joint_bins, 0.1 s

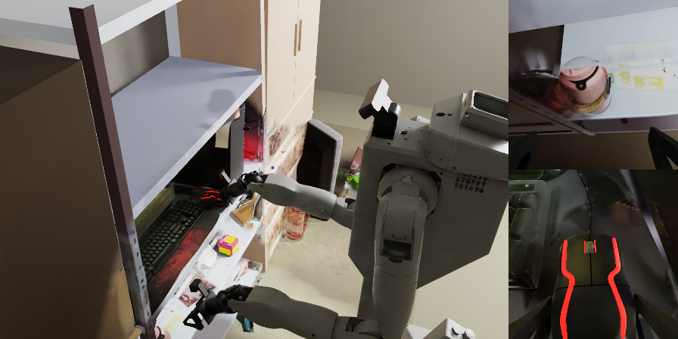R joints -15 -4 6 87 -12 -49 -10, 734 -206 27, 78 -2 -62, -3 -100 0, 65. L joints -5 10 0 -97 0 41 1, 598 299 -71, 77 9 -63, -2 -99 -16, 89. Torso joints -345. Base. Camera -18 1280 1304, 31 -77 -56, -93 -37 0

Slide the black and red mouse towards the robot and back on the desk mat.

124 128 128 122 128 129 129 165 128 128 128 128 128 128 128 252 128 128 128 128
